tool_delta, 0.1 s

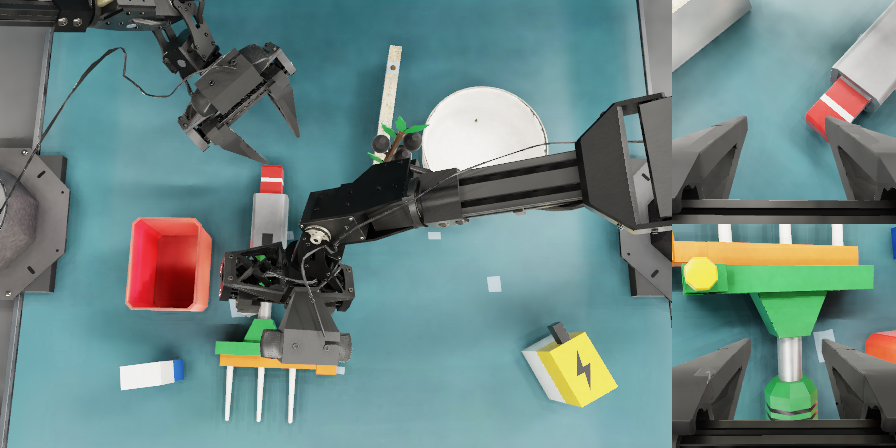R -82 746 40, -33 85 -41, -94 -33 6, 46. L -80 728 262, 52 69 -49, -75 11 -65, 49. Camera 791, 0 98 20, 100 0 0

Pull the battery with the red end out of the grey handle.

R499515497502496496499 L503497499491497510499
